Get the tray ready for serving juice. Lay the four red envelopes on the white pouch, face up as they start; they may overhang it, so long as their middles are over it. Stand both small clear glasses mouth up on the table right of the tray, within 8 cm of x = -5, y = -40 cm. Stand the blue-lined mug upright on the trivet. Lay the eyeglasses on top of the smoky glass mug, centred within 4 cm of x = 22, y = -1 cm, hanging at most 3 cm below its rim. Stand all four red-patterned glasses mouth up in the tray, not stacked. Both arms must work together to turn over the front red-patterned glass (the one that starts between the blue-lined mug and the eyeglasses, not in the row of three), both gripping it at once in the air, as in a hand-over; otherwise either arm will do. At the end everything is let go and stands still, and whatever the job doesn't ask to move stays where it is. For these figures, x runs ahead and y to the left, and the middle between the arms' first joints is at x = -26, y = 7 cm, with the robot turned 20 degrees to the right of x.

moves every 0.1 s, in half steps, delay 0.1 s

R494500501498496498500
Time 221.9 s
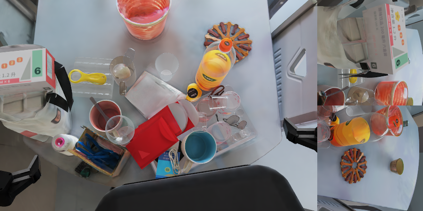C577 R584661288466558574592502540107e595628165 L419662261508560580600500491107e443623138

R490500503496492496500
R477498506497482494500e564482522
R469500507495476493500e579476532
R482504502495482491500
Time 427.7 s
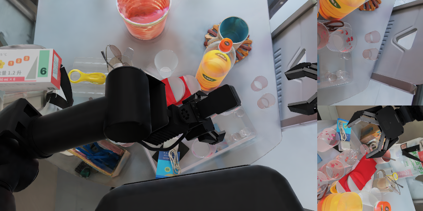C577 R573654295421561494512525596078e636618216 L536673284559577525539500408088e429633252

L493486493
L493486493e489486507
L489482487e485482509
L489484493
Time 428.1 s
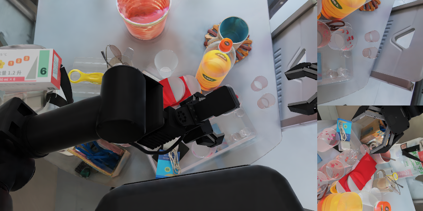C577 R573654295421561494512525596078e636618216 L535669282559577525539500408088e428632252

L494492497
hold
hold
hold
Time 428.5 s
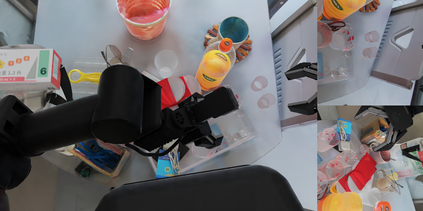C577 R573654295421561494512525596078e636618216 L534668281559577525539500408088e427630253

hold
hold
hold
hold
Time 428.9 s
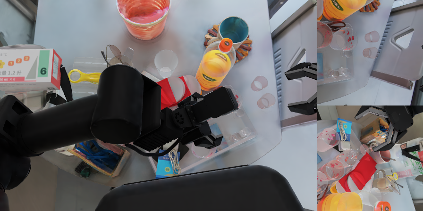C577 R573654295421561494512525596078e636618216 L534668282559577525539500408088e427630253

hold
hold
hold
hold
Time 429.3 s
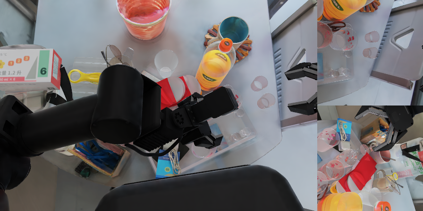C577 R573654295421561494512525596078e636618216 L534668282559577525539500408088e426630253

hold
hold
hold
hold
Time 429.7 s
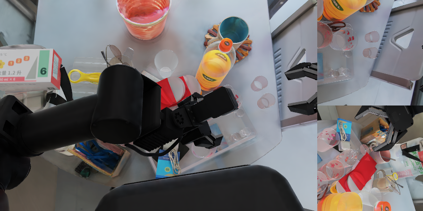C577 R573654295421561494512525596078e636618216 L534668282559577525539500408088e426630253

done
